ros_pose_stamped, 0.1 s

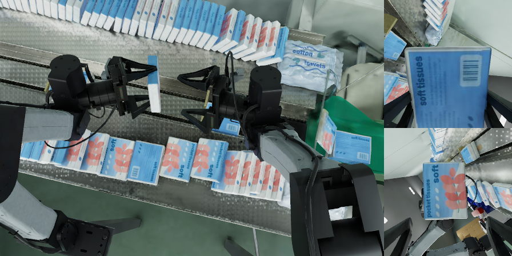R 360 47 265, 8 97 -22, -47 -15 -87, 97. L 375 132 248, 48 -86 -18, 46 8 88, 83. Camera 119 -24 901, 26 6 -96, 23 -97 0
right_pose: {position: {x: 0.3597, y: 0.0466, z: 0.2648}, orientation: {x: -0.750, y: 0.213, z: 0.120, w: 0.614}}
right_gripper: {position: 0.0973}
left_pose: {position: {x: 0.3752, y: 0.1316, z: 0.2482}, orientation: {x: 0.677, y: 0.359, z: 0.017, w: 0.642}}
left_gripper: {position: 0.0831}

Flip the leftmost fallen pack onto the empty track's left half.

right_pose: {position: {x: 0.3538, y: -0.0007, z: 0.2669}, orientation: {x: -0.783, y: 0.181, z: 0.100, w: 0.587}}
right_gripper: {position: 0.0980}
left_pose: {position: {x: 0.3721, y: 0.1404, z: 0.2420}, orientation: {x: 0.725, y: 0.325, z: 0.017, w: 0.607}}
left_gripper: {position: 0.0702}
